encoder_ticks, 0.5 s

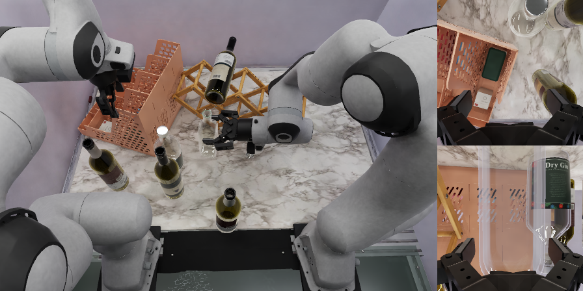R joints 20 9 7 -155 123 113 -32, 344 61 154, 18 96 -22, -98 18 0, 85. L joints 1 -41 1 -152 0 112 46, 334 310 315, 1 0 -100, -100 0 -1, 85. Camera -165 40 935, 50 -2 -87, -2 -100 1
2278,2149,2126,288,3447,3337,1689,85,2054,1586,2054,315,2051,3323,2570,85

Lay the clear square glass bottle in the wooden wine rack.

2278,2143,2126,285,3446,3337,1691,40,2054,1586,2054,315,2051,3323,2570,85
